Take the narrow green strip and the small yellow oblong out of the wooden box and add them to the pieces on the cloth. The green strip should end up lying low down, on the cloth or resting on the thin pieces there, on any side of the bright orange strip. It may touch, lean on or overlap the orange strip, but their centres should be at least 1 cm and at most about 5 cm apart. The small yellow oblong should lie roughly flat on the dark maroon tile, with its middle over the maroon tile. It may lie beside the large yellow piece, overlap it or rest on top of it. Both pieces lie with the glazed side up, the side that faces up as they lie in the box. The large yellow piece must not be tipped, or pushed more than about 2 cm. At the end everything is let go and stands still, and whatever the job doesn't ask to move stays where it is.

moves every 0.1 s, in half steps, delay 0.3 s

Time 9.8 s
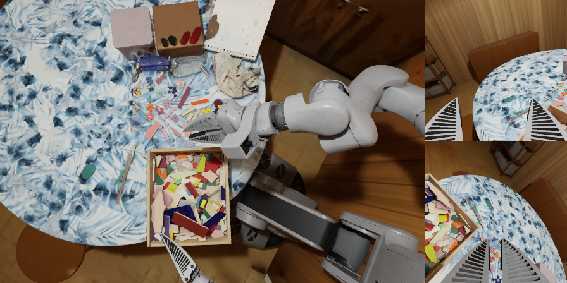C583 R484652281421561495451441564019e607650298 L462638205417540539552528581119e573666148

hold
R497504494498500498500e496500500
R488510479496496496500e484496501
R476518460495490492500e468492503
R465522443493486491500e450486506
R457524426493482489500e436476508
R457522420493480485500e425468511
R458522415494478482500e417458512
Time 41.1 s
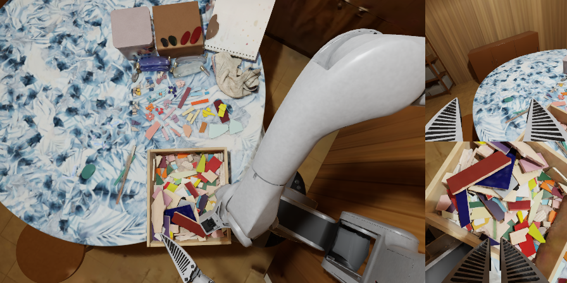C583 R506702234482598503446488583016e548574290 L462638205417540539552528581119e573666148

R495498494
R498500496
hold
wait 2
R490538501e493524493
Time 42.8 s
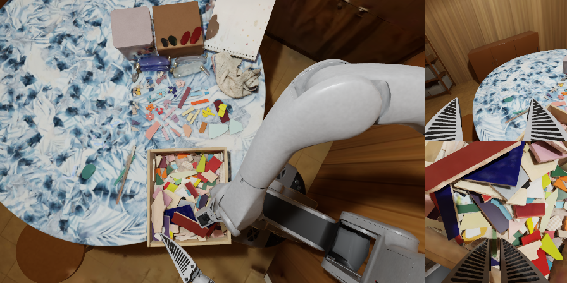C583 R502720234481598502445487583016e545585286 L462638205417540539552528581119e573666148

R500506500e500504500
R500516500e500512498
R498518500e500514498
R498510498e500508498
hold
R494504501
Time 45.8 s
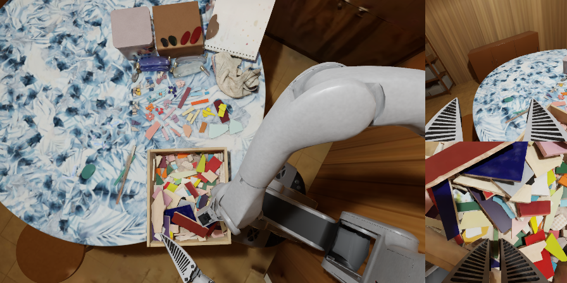C583 R504723234482598502445488583016e545587286 L462638205417540539552528581119e573666148

R492504503
R494502503
R490504503
R494502501
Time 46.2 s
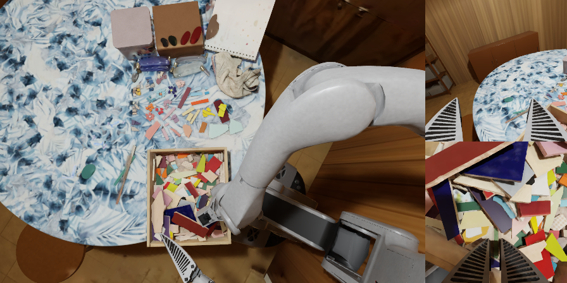C583 R504723234482598502445488583016e545587286 L462638205417540539552528581119e573666148

R492504503
R496502502
R492504503
R494502503
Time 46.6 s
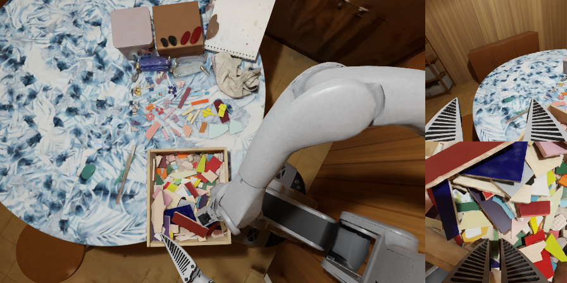C583 R504723234482598502445488583016e545587286 L462638205417540539552528581119e573666148

R490504503
R494502501
R490504503
R496502500
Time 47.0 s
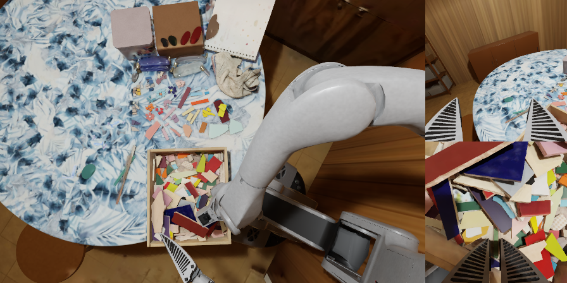C583 R504723234482598502445488583016e545587286 L462638205417540539552528581119e573666148

R490504503
R494502503
R490504503
R494502503
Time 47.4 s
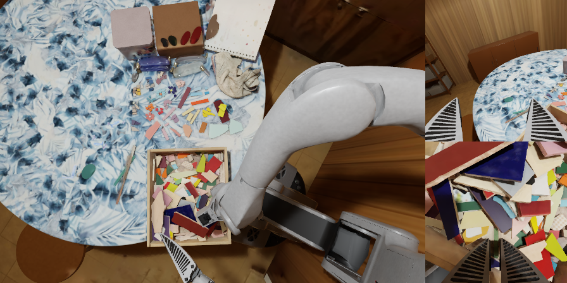C583 R504723234482598502445488583016e545587286 L462638205417540539552528581119e573666148

R490504503
R494502501
R492504503
R496502500
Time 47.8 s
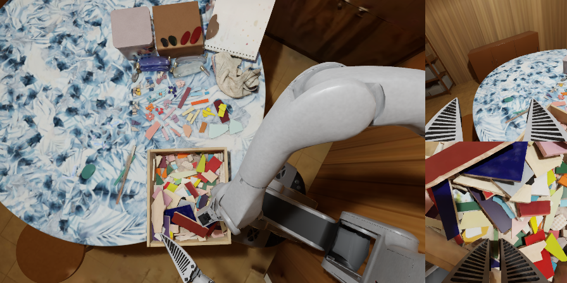C583 R504723234482598502445488583016e545587286 L462638205417540539552528581119e573666148

R492504503
R494502503
R492504503
R494502503
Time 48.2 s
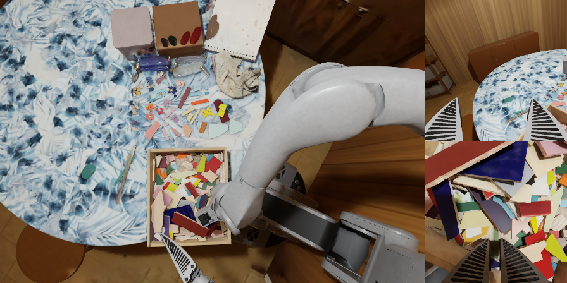C583 R504723234482598502445488583016e545587286 L462638205417540539552528581119e573666148

R492504503
R496502500
R492504503
R494502503
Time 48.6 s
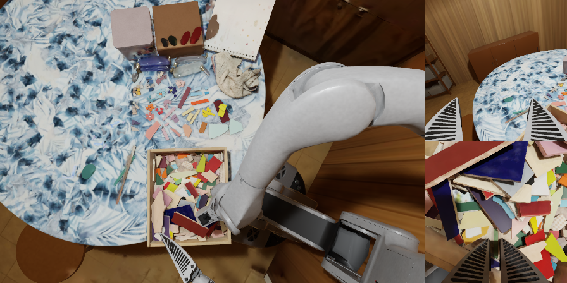C583 R504723234482598502445488583016e545587286 L462638205417540539552528581119e573666148

R490504503
R494502503
R490504503
R494502501
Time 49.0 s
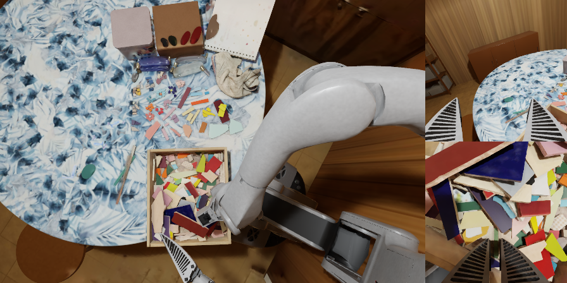C583 R504723234482598502445488583016e545587286 L462638205417540539552528581119e573666148

R490504503
R496502500
R492504503
R494502503
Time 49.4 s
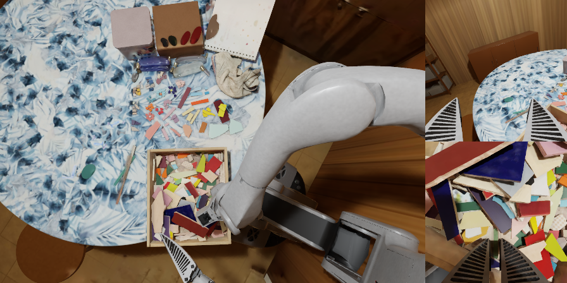C583 R504723234482598502445488583016e545587286 L462638205417540539552528581119e573666148

R490504503
R494502503
R490504503
R494502501
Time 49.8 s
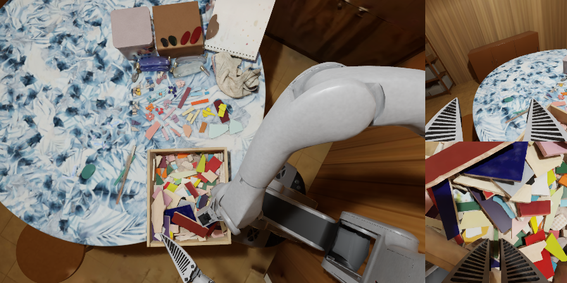C583 R504723234482598502445488583016e545587286 L462638205417540539552528581119e573666148

R492504503
R496502500
R492504503
R494502503
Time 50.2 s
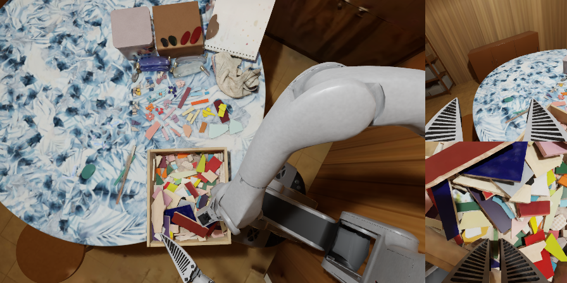C583 R504723234482598502445488583016e545587286 L462638205417540539552528581119e573666148

R492504503
R494502501
R492504503
R496502502
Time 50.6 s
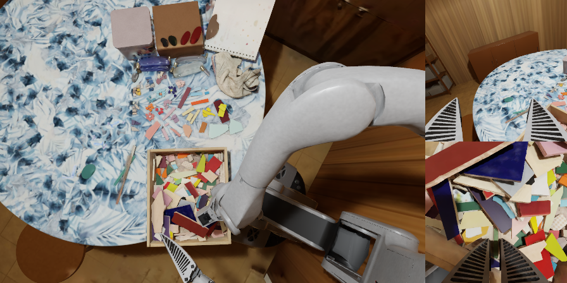C583 R504723234482598502445488583016e545587286 L462638205417540539552528581119e573666148

R492504503500502502495
R494504503500502502495
R490504503500502502495
R494502503500500500495
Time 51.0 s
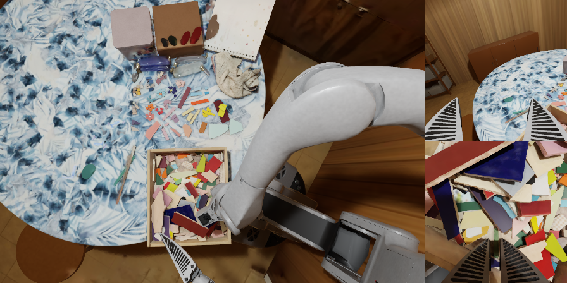C583 R504723234482598502445488583015e545587286 L462638205417540539552528581119e573666148

R496496502500500500495
R498496504500500500495
R500492504500500500495
R500492502502500500495
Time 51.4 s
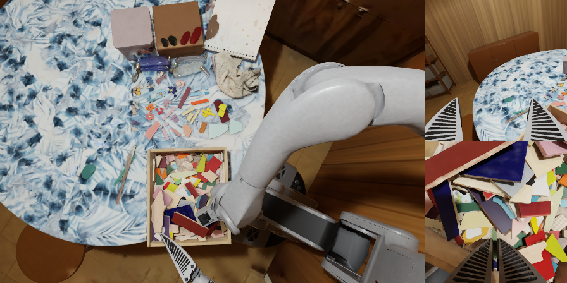C583 R503723234481598502445488583007e545587286 L462638205417540539552528581119e573666148

R498494502502500502508e498504496
R498494502
R500496500
hold
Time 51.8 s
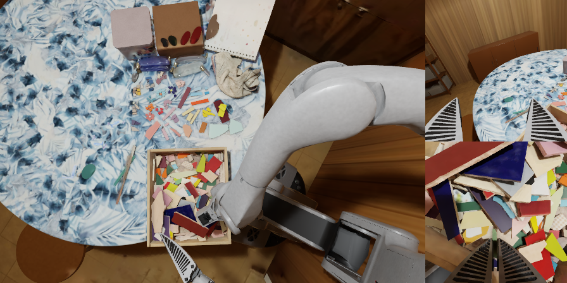C583 R503722234481598502445487583007e545587286 L462638205417540539552528581119e573666148

hold
hold
hold
hold
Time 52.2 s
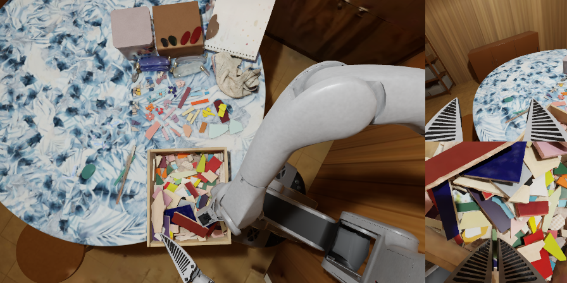C583 R503722234481598502445487583007e545587286 L462638205417540539552528581119e573666148

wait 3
R500500500502488498500
R498500500502478498500
R494498501504474500500
R492498503506474499500
R494498503506472499500
R494498505506472499500
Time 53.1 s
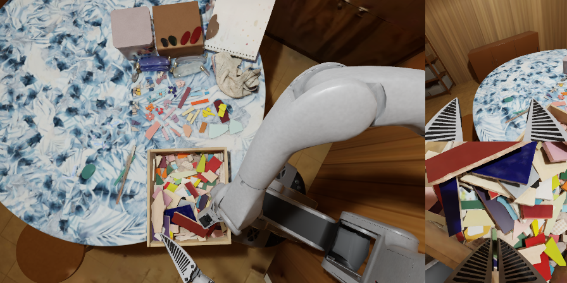C583 R503722233482598501436487575007e544586285 L462638205417540539552528581119e573666148

R497500506504484500500
R496500504
R496500504
R496500504
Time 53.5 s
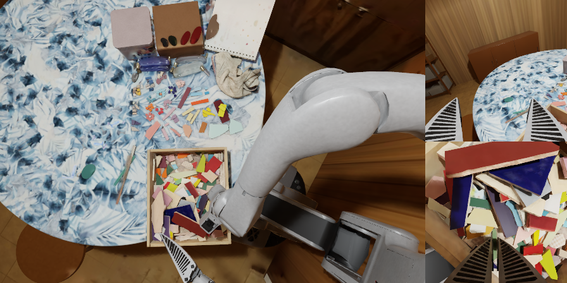C583 R502722233482598501424485563007e543585283 L462638205417540539552528581119e573666148

R496500504
R496498504
R496498502
hold
hold
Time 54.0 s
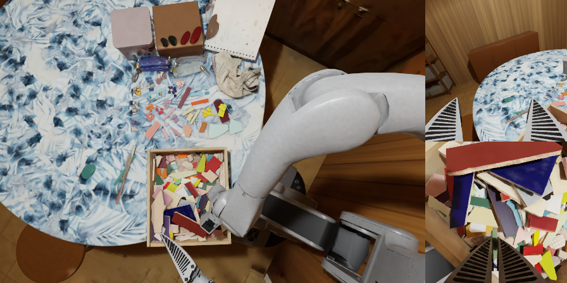C583 R502722234482598501424485563007e543584282 L462638205417540539552528581119e573666148

hold
R498500500500496500500
R498500502502490500500
R498500502502488500500
R498498502502488500500
R500494502502494500500
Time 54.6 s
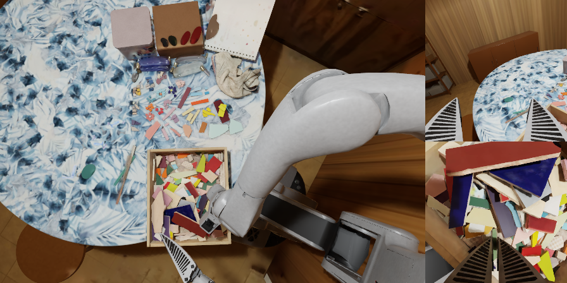C583 R501722234482598501422485560007e543584282 L462638205417540539552528581119e573666148

R500492500
R502484498
R504476496
R504470498
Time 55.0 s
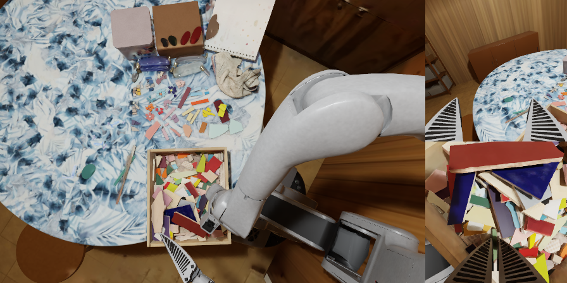C583 R500721235482598502419484556007e543582281 L462638205417540539552528581119e573666148

R506468501
R506468501
R502468500
R500468498
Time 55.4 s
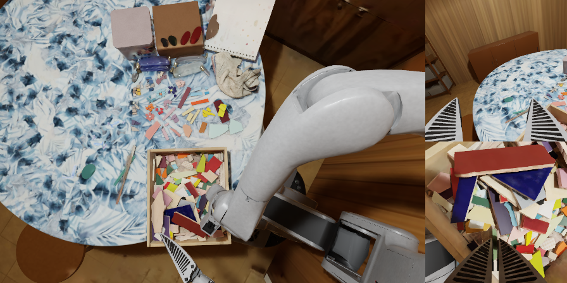C583 R501716234482598502419484556007e543579282 L462638205417540539552528581119e573666148

R500468496
R502468496
R502468496
R502468496
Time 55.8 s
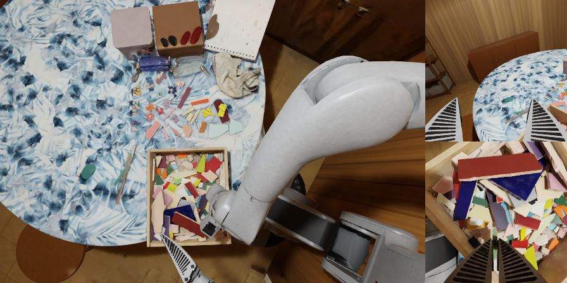C583 R501710235481598502419484556007e544574283 L462638205417540539552528581119e573666148

R502480496
R504494496
R506500495
R506500495
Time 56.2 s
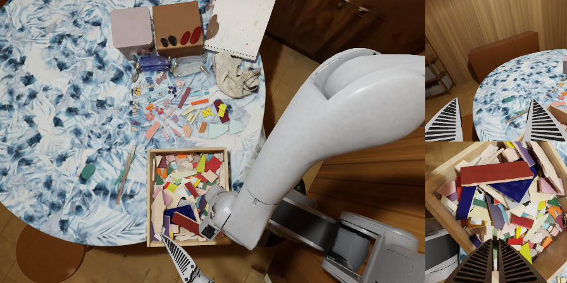C583 R500705235481598502419483556007e545571283 L462638205417540539552528581119e573666148

R506500495
R506500495
R504498496
R504500498
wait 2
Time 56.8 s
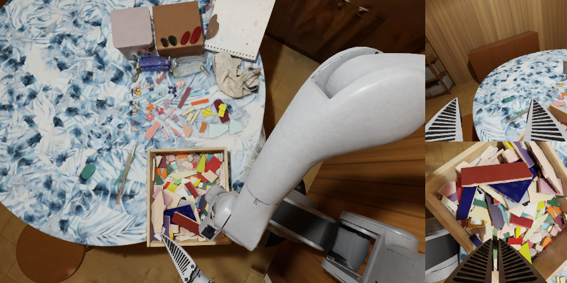C583 R500704234482598502419484556007e545571283 L462638205417540539552528581119e573666148

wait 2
R491500509498502500500e503502508
R471502535496510498500e508508519
R445506577496522496500e513516535
R433512623495534494500e518526549
